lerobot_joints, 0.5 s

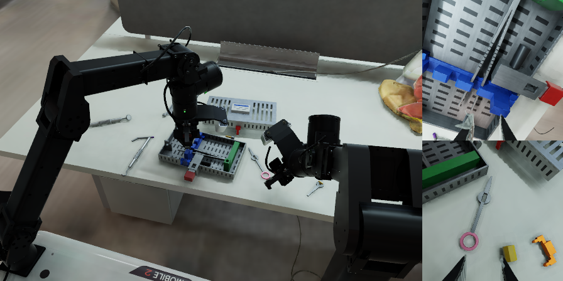R joints 8 89 47 -7 -21 -39, 369 -176 64, 52 45 -73, 78 -60 17, 29. L joints -35 129 118 -78 -3 34, 372 66 67, 2 1 -100, -93 -38 -2, 23. Camera -213 -181 690, 68 21 -70, 30 -95 0
{"right_j1.pos": 8.5, "right_j2.pos": 88.6, "right_j3.pos": 46.7, "right_j4.pos": -7.2, "right_j5.pos": -21.1, "right_j6.pos": -38.6, "right_grip.pos": 32, "left_j1.pos": -35.4, "left_j2.pos": 128.9, "left_j3.pos": 117.7, "left_j4.pos": -77.9, "left_j5.pos": -2.7, "left_j6.pos": 34.1, "left_grip.pos": 26}

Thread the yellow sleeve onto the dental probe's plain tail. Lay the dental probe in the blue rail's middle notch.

{"right_j1.pos": -4.1, "right_j2.pos": 105.3, "right_j3.pos": 66.3, "right_j4.pos": -30.4, "right_j5.pos": -36.4, "right_j6.pos": -60.0, "right_grip.pos": 33, "left_j1.pos": -20.2, "left_j2.pos": 111.6, "left_j3.pos": 89.8, "left_j4.pos": -66.8, "left_j5.pos": 0.4, "left_j6.pos": -7.2, "left_grip.pos": 27}
